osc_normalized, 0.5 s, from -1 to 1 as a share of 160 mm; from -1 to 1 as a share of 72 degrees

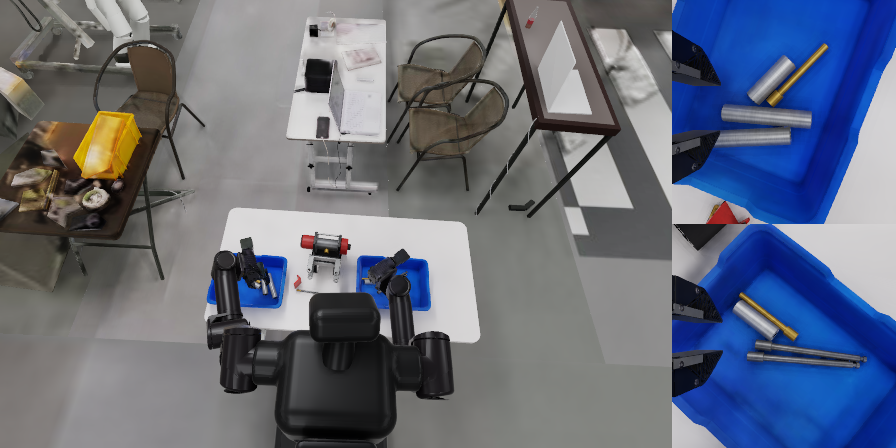R 416 -159 131, 13 0 -99, -77 -63 -11, 26. L 398 328 111, 1 -1 -100, 32 -95 1, 42. Camera -139 14 1605, 49 0 -87, 4 -100 2

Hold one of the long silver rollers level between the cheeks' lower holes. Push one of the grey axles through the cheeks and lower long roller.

[-0.043, 0.009, -0.103, -0.007, 0.073, -0.051, 0.50, 0.006, 0.001, 0.012, 0.003, -0.014, -0.003, 0.22]
